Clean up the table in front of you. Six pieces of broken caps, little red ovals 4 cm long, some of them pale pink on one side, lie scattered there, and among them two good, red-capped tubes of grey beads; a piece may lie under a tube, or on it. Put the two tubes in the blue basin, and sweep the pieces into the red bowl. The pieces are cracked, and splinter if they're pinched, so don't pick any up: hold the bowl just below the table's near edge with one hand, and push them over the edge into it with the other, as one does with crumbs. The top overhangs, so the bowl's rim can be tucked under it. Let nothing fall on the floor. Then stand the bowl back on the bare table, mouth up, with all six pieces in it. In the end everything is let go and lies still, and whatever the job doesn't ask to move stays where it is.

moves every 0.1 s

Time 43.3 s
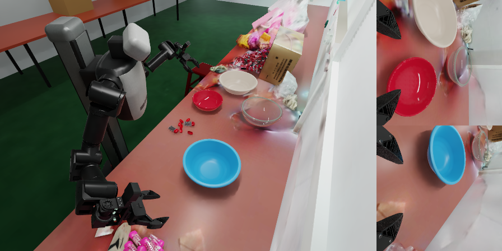C545 R484701334572560535547495412093e391684380 L519703609572557459450500413093e414684576

R502502510497497501463 L499503497503504499460
R504503521495494501463 L497507495507507499460
R507506538491489502468e478492505 L494514491511512498464
R508509549488486503484e471487503 L493517489515515498481
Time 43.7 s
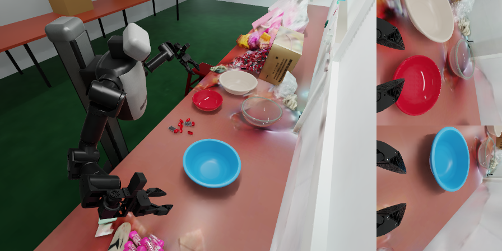C545 R486703344568564536556487418058e387683381 L518706606568560458440513421055e412683577

R508512562486482505500 L491522487518518498494e481491509
R510512567485481505500 L491522486521521497500e481488511
R511511569485480505500e484487494 L488525485521522497500
R510511570485480505500e488483486 L489524486521521497500
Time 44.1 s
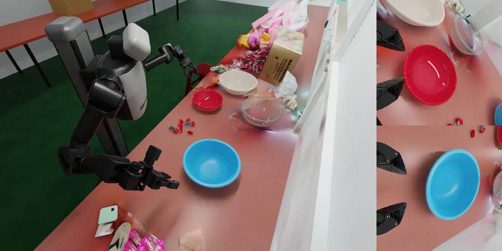C545 R490707369554576536575475439056e380679380 L515714600559569458421537450051e406680580

R507512570485479505500 L490523486521521497500
R506512571487478504500 L491521486521522497500
R504512570488478504500 L490522486521522497500
R502511571489478505500 L490522486521522496500
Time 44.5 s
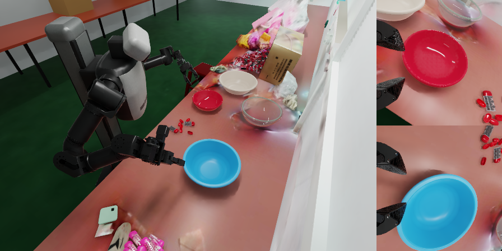C545 R492712396539586533590471469056e385674371 L512722595551579465414551491051e404677582

R500510572490478504500 L490522486520521496500
R498511572491477504500 L491521486520521497500
R496512572492476505500 L492518486517518497500
R495511571493476505500 L494514487514515497500
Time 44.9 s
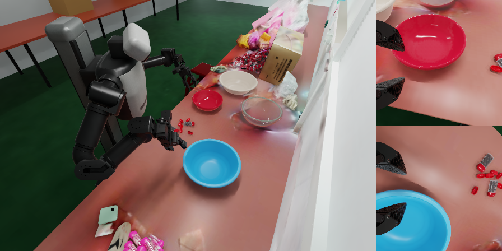C545 R490717424523592531597476501056e406673362 L509730590546585474419552528051e402675584

R494510570493476505500 L495510491510510499500
R494511570494476505500 L496507493506507499500
R494513570495477504500 L498503496503504499500
R494515568495478504500e561515536 L499501498
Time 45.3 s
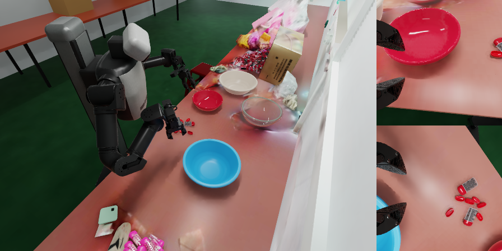C545 R486722451506596528593484534056e431682373 L508732588545586477423550539051e401675584

R491519566496478505500e557508537
R491521563496479504500
R488525562497480505500
R487528560499481505500
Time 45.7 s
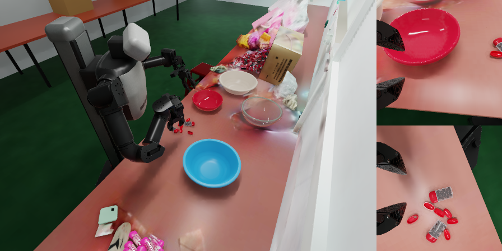C545 R482731477493597523579492560056e448685389 L508732588545586477423550539051e401675584

R488526550499484504500e529498533
R490523541499487504500e529493527
R496515526499491502500
R497510518499495501500
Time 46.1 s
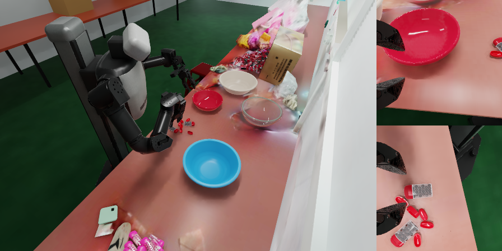C545 R478739491484597521569496572056e456685400 L508732588545586477423550539051e401675584

R498505508e510495505
R499501503e508494500
R502500499
hold
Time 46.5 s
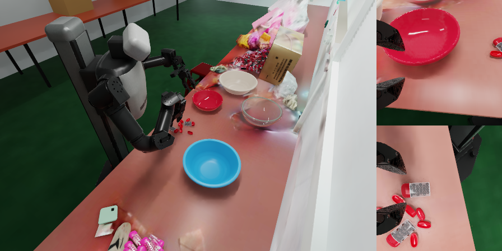C545 R477740493484597520568496573056e458684402 L508732588545586477423550539051e402675584

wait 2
R499507502500498500500 L503508497
R499515504500497500500 L507515493
R498525505500496500500 L511522490
R498531506500495501500e505497504 L513526489
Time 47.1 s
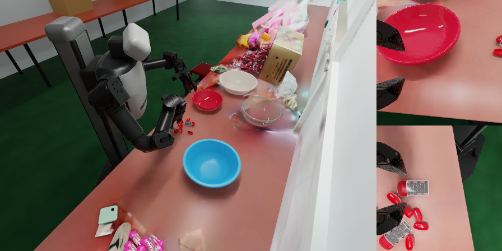C545 R477747495483596520564495576056e458684403 L511739586545587478423550540051e404676583

R496529505500496501500e506497504 L513526490
R499523503 L513524491
R496517503 L510518494
R496513502 L508514495
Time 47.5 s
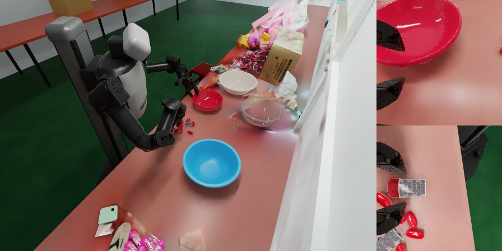C545 R476756496483597520563495578056e459684404 L516747583545587478423550540051e408679581

R497507502 L505507497
R498502501 L502503498
hold
hold
hold
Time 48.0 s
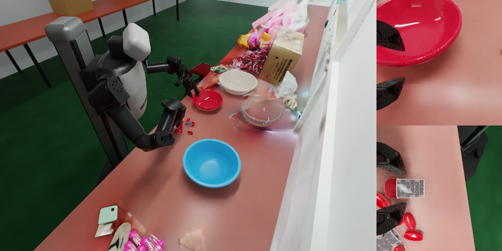C545 R476757497483597520563496578056e458684404 L516748582545587478423550540051e409679581

R500500500500500500470 L501500500499500500460
R500500500500500500470 L500500500500500500460
R500500500500500500476 L500499500500500500460
R500500500500500500488 L500499500500500500476
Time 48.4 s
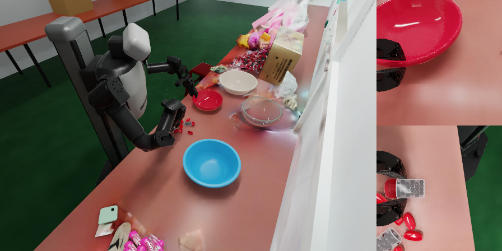C545 R476757497483597520563496578039e458684404 L516749582544587477423550539009e409679581

R500500500500500500488 L500499500500500500489
R500500500500500500488 L501499500500500500494
L501499500500500500494
L500499500500500500494
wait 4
R500490500 L497489501499500499494
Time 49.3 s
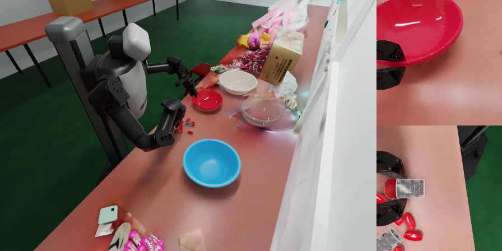C545 R475756497482596519563496578039e459684404 L516748582544587477423550539007e408679581

R500480500 L495478503
R508468491 L483475503
R514462479 L471478502500500498494
R523459466 L450489498
